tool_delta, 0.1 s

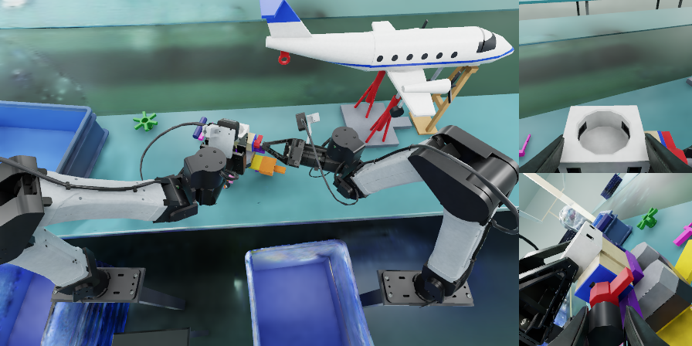R 19 563 398, -96 1 28, 18 79 59, 24. L -63 529 405, 29 18 94, 96 -1 -29, 48. Camera 714, -1 87 49, 100 1 0

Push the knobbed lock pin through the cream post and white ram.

R498500498501500494501 L500500500500500500490
